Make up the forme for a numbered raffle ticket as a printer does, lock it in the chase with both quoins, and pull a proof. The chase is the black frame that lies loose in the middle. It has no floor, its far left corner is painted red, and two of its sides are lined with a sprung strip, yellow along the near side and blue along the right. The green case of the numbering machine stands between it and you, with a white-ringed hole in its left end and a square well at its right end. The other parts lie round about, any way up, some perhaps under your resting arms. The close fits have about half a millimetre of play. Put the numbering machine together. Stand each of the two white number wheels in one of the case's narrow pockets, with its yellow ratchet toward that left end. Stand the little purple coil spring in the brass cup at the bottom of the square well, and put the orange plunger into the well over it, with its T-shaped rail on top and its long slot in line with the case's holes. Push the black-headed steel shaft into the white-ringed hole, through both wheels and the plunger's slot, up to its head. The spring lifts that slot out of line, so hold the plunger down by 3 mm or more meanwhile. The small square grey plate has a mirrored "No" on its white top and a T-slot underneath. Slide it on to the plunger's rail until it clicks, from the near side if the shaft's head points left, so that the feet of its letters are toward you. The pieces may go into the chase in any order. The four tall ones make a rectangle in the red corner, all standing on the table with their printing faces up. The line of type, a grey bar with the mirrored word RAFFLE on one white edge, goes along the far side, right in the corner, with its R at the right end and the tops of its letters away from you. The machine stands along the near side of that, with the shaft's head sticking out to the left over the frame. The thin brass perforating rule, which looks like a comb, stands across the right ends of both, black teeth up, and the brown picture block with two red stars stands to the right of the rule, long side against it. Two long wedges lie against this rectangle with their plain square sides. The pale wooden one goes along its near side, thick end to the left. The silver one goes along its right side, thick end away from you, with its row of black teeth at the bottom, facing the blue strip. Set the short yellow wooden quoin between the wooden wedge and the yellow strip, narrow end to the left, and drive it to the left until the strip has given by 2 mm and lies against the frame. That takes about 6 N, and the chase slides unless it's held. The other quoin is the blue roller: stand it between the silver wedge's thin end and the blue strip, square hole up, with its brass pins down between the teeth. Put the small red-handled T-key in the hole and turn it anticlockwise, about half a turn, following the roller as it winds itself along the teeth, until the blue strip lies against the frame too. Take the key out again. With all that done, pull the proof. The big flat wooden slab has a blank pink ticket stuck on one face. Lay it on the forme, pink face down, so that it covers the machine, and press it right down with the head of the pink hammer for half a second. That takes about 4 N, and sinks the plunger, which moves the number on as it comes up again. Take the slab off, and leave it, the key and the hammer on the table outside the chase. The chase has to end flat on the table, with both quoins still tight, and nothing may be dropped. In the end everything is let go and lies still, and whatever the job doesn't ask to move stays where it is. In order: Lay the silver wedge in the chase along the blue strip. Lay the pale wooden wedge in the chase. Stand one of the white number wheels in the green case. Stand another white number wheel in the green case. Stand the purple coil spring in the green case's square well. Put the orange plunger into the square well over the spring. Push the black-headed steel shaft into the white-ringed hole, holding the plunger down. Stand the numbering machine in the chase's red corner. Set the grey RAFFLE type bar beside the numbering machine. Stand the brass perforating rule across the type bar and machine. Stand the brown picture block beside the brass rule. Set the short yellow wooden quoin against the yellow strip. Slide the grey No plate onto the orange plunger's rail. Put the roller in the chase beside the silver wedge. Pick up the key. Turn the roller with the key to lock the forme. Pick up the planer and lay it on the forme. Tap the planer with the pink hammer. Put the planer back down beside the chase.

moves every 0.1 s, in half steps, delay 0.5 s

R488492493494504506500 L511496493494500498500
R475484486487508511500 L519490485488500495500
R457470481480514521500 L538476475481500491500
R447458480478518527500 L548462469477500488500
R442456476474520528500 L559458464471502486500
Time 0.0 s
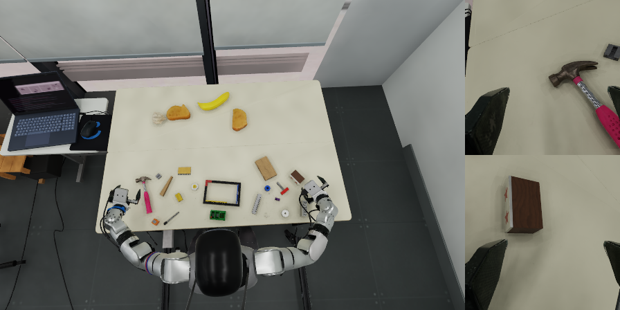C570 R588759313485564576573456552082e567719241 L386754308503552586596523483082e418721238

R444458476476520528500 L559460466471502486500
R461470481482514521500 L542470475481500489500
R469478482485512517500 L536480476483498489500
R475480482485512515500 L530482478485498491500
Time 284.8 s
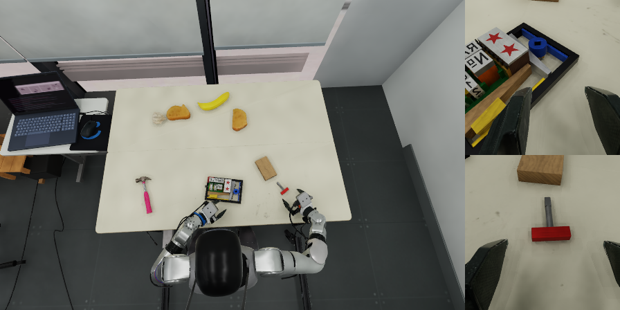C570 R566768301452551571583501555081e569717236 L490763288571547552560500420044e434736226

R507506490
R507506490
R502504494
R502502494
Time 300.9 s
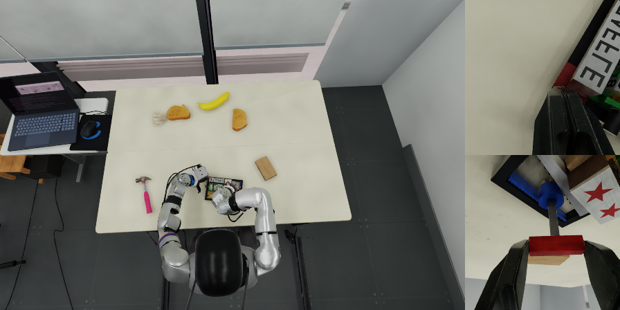C570 R504760305534588533435497576044e521696284 L472772323561574530543501410000e440722266

L498506496
L498506496
L498506496
R500500502500484500490 L498506496
R502502504500468500490 L498506496
R500502504498456500490 L498506496
R500500504500454500490 L498506496
R498500502500452500490 L498506496
R500498502500452498490 L498506496
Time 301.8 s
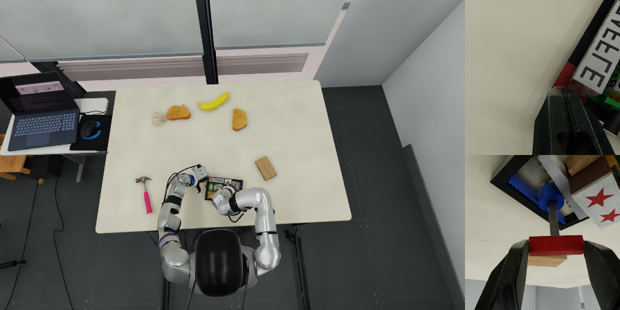C570 R504761305533588534433496574044e522696284 L472772323561574530543501410000e440722266

R498500502500452498490 L498506496
R500500502500452498490 L498506496
R500500502500452500490 L498506496
R498500500500450500490 L498506496
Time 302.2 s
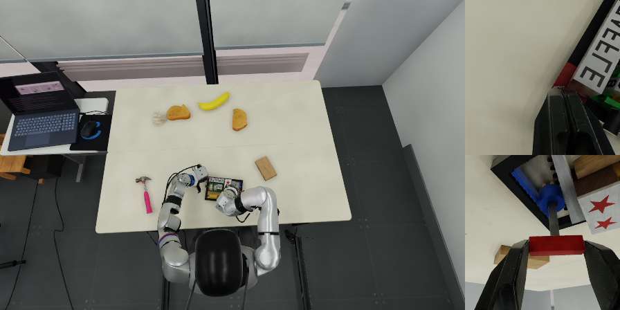C570 R504761305522589541416496553044e526693285 L472772323561574530543501410000e440722266

R500500502500452498490 L498506496
R500500502500452498490 L498506496
R500498502500452498490 L498506496
R500498502500452498490 L498506496
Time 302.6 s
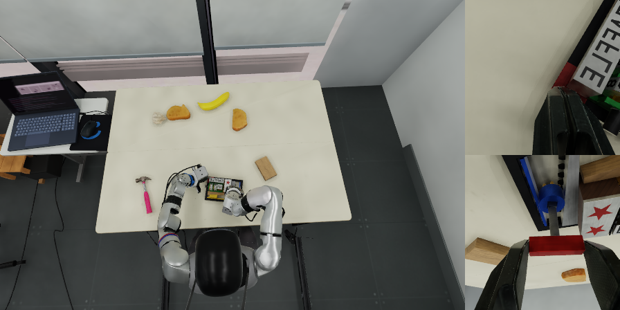C570 R504761306509589545404496528044e530690284 L472772323561574530543501410000e440722266

R502500502500452498490e533490490 L498506496
R502500502498452498490e537496491 L498506496
R502500502500452498490 L498506496
R500500500500450498490 L498506496
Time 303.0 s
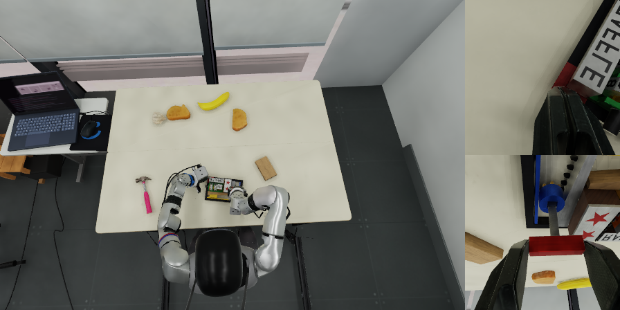C570 R504761307496589546400496500044e535686283 L472772323561574530543501410000e440722266

R502500502500452498490 L498506496
R502502502498452498490e523500492 L498506496
R504502502498452498490e525506492 L498506496
R502502500498452498490 L498506496
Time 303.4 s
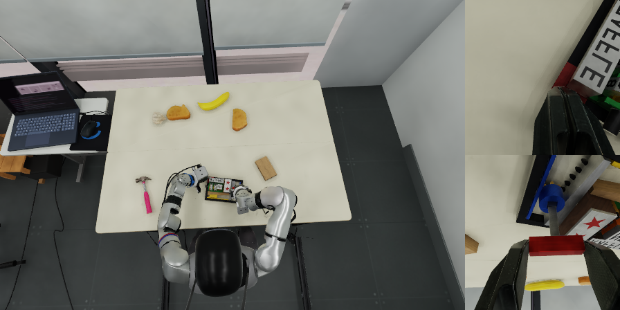C570 R504761307483589543404495472044e540684282 L472772323561574530543501410000e440722266

R502500502500452496490 L498506496
R502500502500454498490 L498506496
R504500502500454498490e510508497 L498506496
R504500504500452498490e510512499 L498506496
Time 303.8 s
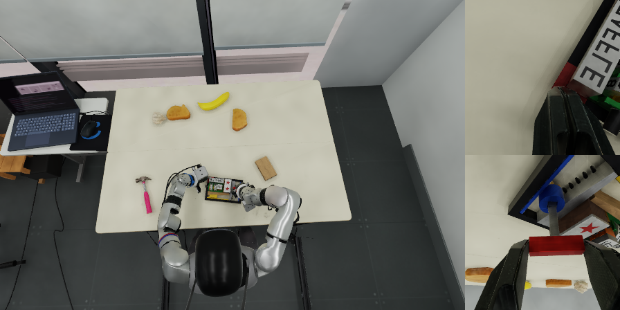C570 R505761308471588537416495446044e542683281 L472772323561574530543501410000e440722266

R502500504500452498490 L498506496
R502500504498452498490 L498506496
R500500500500500500490 L498506496
R500500500500500500490 L498506496
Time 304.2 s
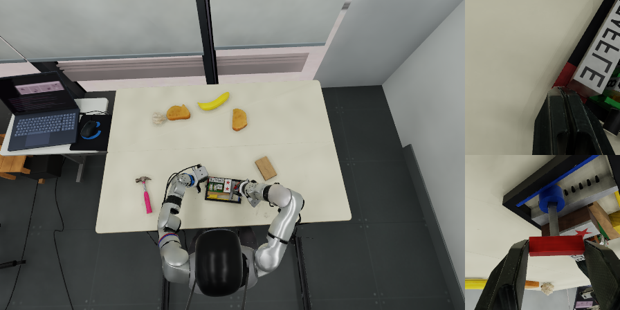C570 R505761309462588528434496425044e544684280 L472772323561574530543501410000e440722266

L498506496
L498506496
R500502504498492498490 L498506496
R499504508498486498490 L498506496
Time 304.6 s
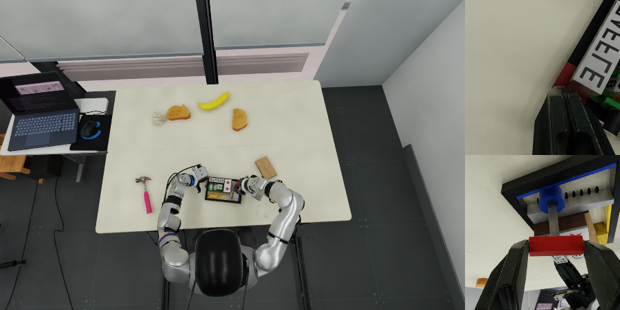C570 R505761309457588518454496411044e545685280 L472772323561574530543501410000e440722266

R501504508500472498490 L498506496
R501504508502462498490 L498506496
R502504506502456498490 L498506496
R500500500500500500490 L498506496
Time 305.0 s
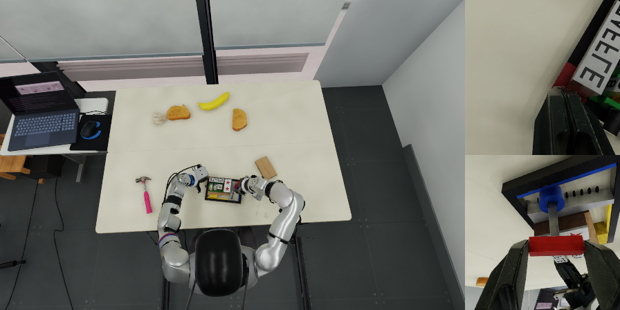C570 R505761309457588518453496412044e545685280 L472772323561574530543501410000e440722266

R500500500500500500490 L498506496
L498506496
L498506496
L498506496
